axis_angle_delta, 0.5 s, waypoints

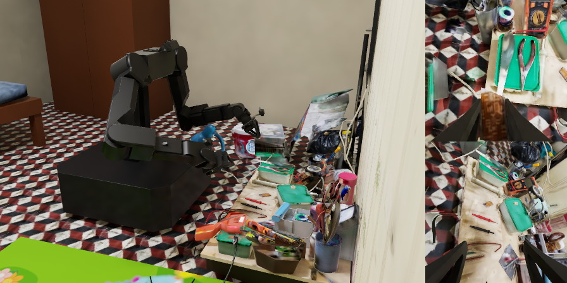R 524 -166 221, 40 77 -49, 82 -7 56, 69. L 541 304 208, 63 5 -77, 10 -99 2, 28. Base. Camera 1007 -1582 878, -33 88 -34, 93 36 0

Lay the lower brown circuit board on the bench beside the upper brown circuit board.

right position: 0.0 0.0 0.0; rotation: 0.80 -0.30 0.53 0.1; gripper: 7.0
left position: 2.7 -18.4 -4.6; rotation: -0.01 -0.05 -1.00 34.0; gripper: 0.0
base: 0.0 0.0 0.0
